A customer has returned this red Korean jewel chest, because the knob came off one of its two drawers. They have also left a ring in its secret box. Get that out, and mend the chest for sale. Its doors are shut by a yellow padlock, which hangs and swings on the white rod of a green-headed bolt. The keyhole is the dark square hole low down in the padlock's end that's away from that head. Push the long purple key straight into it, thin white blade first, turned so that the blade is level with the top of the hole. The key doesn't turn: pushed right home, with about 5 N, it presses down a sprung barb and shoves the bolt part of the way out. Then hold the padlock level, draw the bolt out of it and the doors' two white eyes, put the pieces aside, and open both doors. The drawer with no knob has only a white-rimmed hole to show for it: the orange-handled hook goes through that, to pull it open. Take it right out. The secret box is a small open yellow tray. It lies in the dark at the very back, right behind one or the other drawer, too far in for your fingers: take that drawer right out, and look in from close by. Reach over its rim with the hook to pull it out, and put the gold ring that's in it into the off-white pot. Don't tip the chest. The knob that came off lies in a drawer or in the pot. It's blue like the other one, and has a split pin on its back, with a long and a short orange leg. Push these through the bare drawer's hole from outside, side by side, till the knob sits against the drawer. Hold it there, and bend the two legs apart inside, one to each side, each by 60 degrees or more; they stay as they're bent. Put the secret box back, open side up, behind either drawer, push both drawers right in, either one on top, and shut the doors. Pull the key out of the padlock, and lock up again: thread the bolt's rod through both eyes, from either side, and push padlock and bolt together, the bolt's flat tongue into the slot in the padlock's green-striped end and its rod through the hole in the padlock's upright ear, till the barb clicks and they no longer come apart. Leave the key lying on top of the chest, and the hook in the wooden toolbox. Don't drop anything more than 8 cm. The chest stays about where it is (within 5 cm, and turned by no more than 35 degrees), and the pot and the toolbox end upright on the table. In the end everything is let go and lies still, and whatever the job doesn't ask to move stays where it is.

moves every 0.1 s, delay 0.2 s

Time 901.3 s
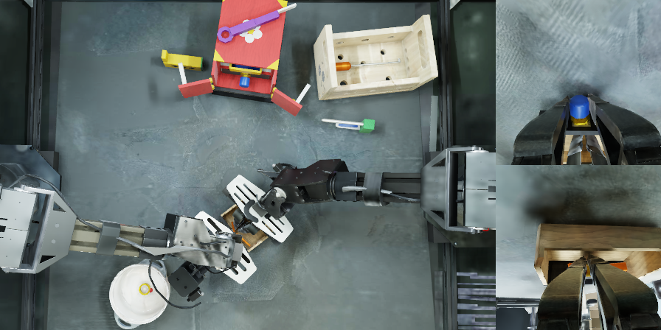C586 R493734238464586465569499427000 L485734230498600499430499572017

R509473503500500501516
R507475503500500501540
R506478502500500500530
R504486501500500500517
R503491500
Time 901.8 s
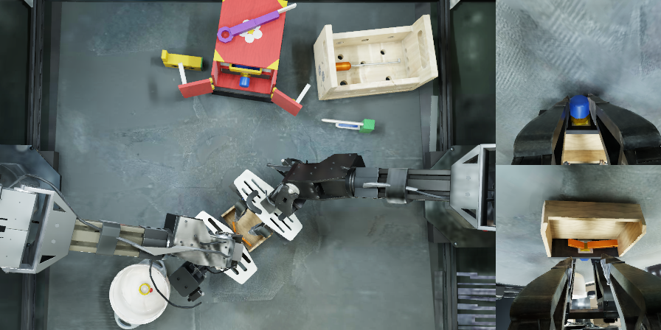C586 R496725240462586465568500427034 L486734230498600499430500572017

R501494500
R501495500
R501495500
R501495500
R501496500
R501498500
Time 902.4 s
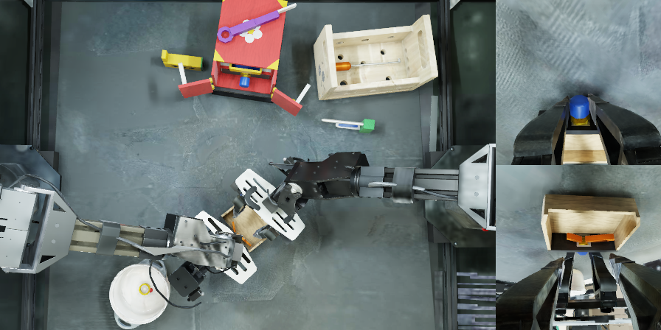C586 R497723240462586465568500427043 L486734230498600499430500572017

hold
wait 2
R499503501500500500492
R498504503500501500492
R497506504500500500486
R496508504500500500490
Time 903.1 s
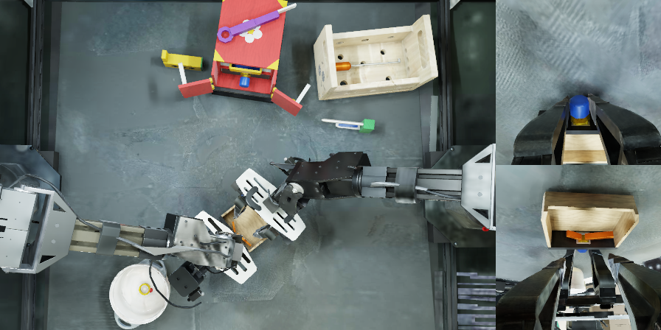C586 R497722240462586465568500427039 L486734230498600499431499572017

R496511504500500499485
R495511503500500499490
R493509503500500500486
R493508504500500501491
R493509504500500501486
